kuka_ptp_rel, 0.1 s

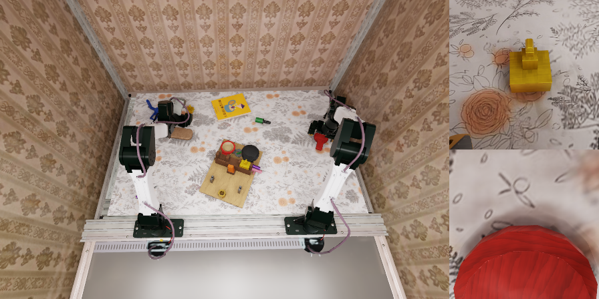R joints -19 124 91 -47 0 4, 419 -449 17, 14 -6 -99, -39 -92 0, 92. L joints -3 121 71 14 13 9, 547 241 62, 77 -27 -58, -33 -95 0, 62. Camera -169 16 958, 49 2 -87, -1 -100 -3

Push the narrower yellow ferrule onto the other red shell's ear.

R: PTP_REL {A1 0.00, A2 -0.05, A3 -0.07, A4 0.03, A5 0.00, A6 0.00}
R: GRIP(93.0)
L: GRIP(61.6)
